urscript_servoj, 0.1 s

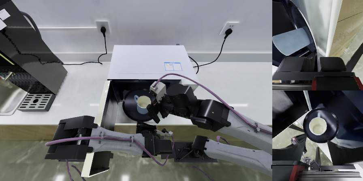R joints 55 56 50 -33 4 3, 173 -77 184, 49 60 -63, 77 -64 0, 87. L joints -90 110 69 -43 -52 10, 138 -7 69, 79 -6 -61, -60 9 -79, 5. Camera -48 12 668, 56 0 -83, 0 -100 0
servoj([0.9635, 0.9833, 0.8756, -0.5791, 0.0637, 0.0535]) # right
rq_move(0) # right
servoj([-1.5669, 1.9153, 1.1961, -0.7466, -0.9105, 0.1687]) # left
rq_move(241) # left

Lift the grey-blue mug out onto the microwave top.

servoj([0.9465, 1.0039, 0.8584, -0.5323, 0.0478, 0.0427]) # right
servoj([-1.5656, 1.9082, 1.2014, -0.7435, -0.9159, 0.1690]) # left
rq_move(255) # left
